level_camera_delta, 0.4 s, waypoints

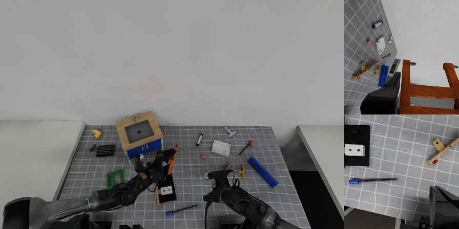R 186 794 222, -7 94 33, 98 1 20, 0. L -3 664 310, 69 28 67, 15 -96 25, 84. Camera 965, 0 78 63, 100 0 0

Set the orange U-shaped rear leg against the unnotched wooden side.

R500500500 L477499471490503487459
